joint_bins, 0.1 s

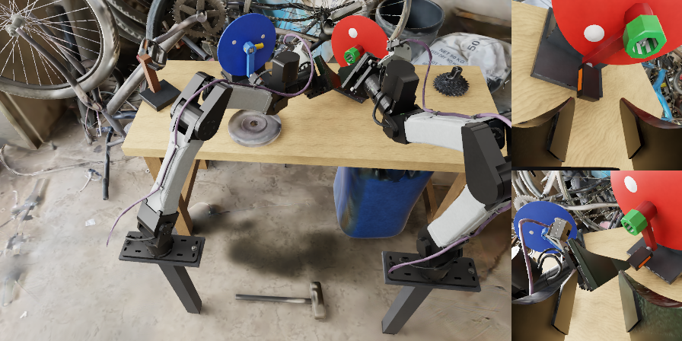R joints 25 83 46 37 4 30, 419 -131 713, 93 36 0, 31 -81 -50, 52. L joints -36 131 93 30 12 -44, 496 -99 615, 67 -73 -15, -44 -55 71, 57. Camera -410 -17 1332, 61 12 -78, 12 -99 -6

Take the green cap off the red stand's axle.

128 128 128 128 128 128 152 128 132 134 126 128 128 170
